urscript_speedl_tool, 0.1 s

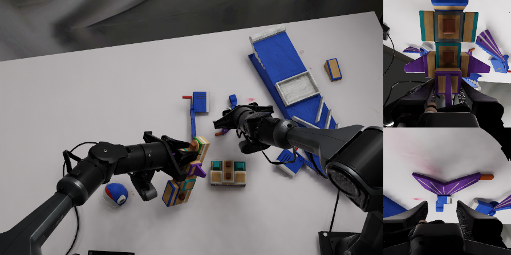R 54 798 405, -14 80 59, -97 1 -25, 48. L -76 673 245, 73 62 30, -58 32 75, 31. Camera 843, -9 91 41, 99 10 0

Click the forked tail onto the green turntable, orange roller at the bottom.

speedl(in_tool([-0.002, -0.004, -0.004, 0.00, 0.00, 0.00]), a=5) # right
rq_move(131) # right
speedl(in_tool([0.003, 0.003, -0.003, 0.00, 0.01, -0.04]), a=5) # left
rq_move(255) # left
